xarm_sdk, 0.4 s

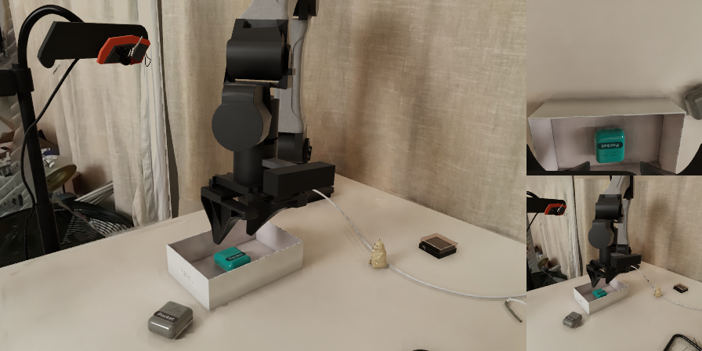R 170 -217 67, 8 -8 -99, 11 -99 9, 55. Camera 661 -483 363, -79 51 -35, 54 84 1
arm.set_servo_cartesian([170.1, -217.1, 66.8, 174.9, -4.1, 6.8])
arm.set_gripper_position(633)

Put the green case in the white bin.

arm.set_servo_cartesian([168.1, -214.7, 103.9, 170.1, -8.1, 7.3])
arm.set_gripper_position(847)
